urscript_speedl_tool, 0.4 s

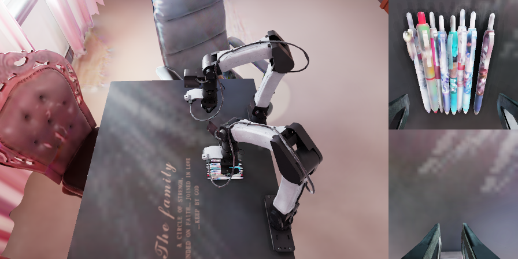R 64 833 695, 2 100 0, -2 0 100, 25. L 136 899 453, 4 100 -3, -2 3 100, 98. Camera 948, 0 82 57, 100 0 0

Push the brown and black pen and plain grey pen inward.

speedl(in_tool([0.000, 0.000, 0.000, 0.00, 0.00, 0.00]), a=5) # right
rq_move(188) # right
speedl(in_tool([-0.001, 0.000, 0.002, 0.00, 0.00, 0.00]), a=5) # left
rq_move(0) # left
